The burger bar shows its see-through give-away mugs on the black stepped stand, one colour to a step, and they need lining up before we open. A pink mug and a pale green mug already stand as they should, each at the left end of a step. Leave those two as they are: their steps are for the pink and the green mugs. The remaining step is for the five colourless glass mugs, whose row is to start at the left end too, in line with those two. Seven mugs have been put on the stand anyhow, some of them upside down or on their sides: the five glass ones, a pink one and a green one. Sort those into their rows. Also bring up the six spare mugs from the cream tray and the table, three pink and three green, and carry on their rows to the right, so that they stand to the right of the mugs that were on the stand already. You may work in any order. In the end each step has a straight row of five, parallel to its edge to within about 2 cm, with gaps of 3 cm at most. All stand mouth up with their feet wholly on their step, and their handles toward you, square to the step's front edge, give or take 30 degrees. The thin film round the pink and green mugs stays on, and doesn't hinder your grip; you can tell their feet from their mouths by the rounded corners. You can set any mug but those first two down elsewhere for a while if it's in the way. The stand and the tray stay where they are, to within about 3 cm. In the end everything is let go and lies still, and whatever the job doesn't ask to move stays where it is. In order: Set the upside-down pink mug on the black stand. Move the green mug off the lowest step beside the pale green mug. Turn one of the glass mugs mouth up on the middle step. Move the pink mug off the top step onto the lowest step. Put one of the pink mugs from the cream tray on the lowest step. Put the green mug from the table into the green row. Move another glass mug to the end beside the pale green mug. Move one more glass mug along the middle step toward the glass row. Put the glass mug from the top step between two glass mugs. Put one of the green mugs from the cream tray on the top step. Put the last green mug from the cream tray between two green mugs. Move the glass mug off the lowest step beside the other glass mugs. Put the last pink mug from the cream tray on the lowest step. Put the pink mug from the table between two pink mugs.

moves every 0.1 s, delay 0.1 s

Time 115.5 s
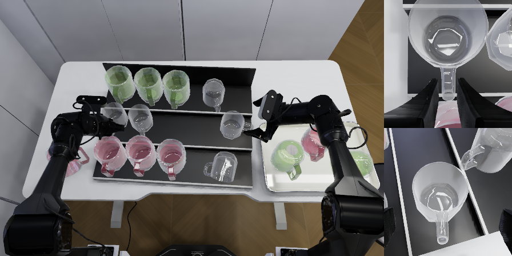C563 R539681350438571534536488592099 L428692348502592540600501492025

R473524505496495502500 L500498501
R474521506496495502500 L500492499
R476518506497495502500 L500487497
R479514505497495502500 L504479499502499497500
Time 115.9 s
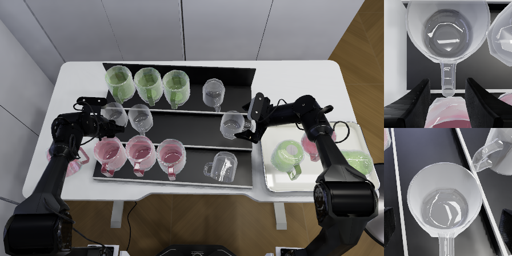C563 R532690352435571526532495594099 L428693347502593538600501492033

R482511504498495501500 L508471502504498493500
R486506502499497501500 L515466510506495487500
R489503501 L522466516506493481500
R492501501501499500460 L526468521506492478500
